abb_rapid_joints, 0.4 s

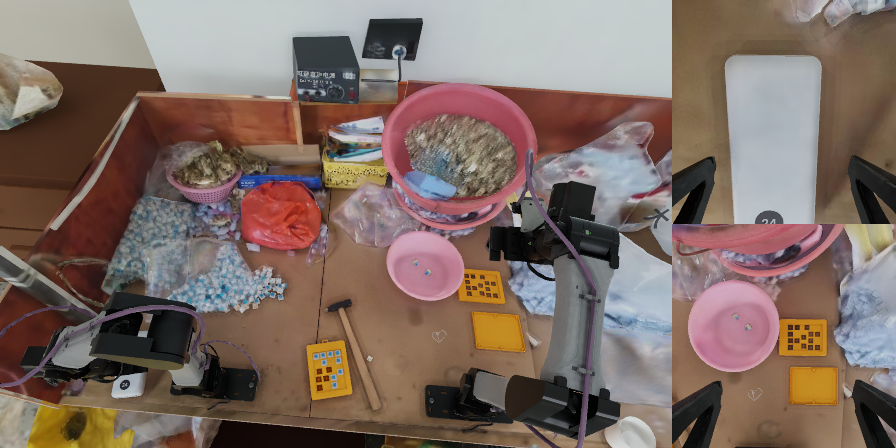R joints -12 74 91 -80 -7 -11, 272 -338 302, 47 3 -88, 2 -100 -2, 90. L joints 94 81 41 -50 16 82, 32 512 48, 27 2 -96, 19 -98 3, 88. Camera -156 23 981, 55 2 -83, 8 -100 2
T_ROB_R: MoveAbsJ [-12.0,73.9,90.6,-79.6,-6.9,-11.2], vmax, fine, tool0;
T_ROB_R: g_MoveTo 89.6;
T_ROB_L: MoveAbsJ [93.6,81.4,41.4,-49.6,15.9,82.3], vmax, fine, tool0;
T_ROB_L: g_MoveTo 88.5;

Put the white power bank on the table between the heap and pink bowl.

T_ROB_L: MoveAbsJ [93.9,86.1,35.9,-38.5,14.8,82.6], vmax, fine, tool0;
T_ROB_L: g_MoveTo 89.6;
